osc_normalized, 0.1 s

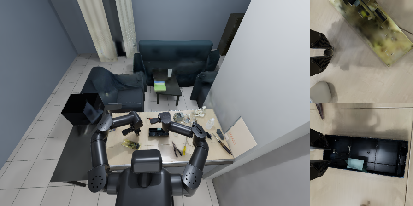R 505 -141 92, 5 -10 -99, 99 14 4, 20. L 470 143 30, 11 7 -99, 85 51 13, 14. Camera -90 -58 1208, 64 2 -77, 2 -100 -1

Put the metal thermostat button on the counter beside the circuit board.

[0.002, 0.002, -0.009, -0.013, 0.003, 0.006, 0.61, 0.000, 0.003, -0.009, 0.000, 0.000, 0.000, 1.00]
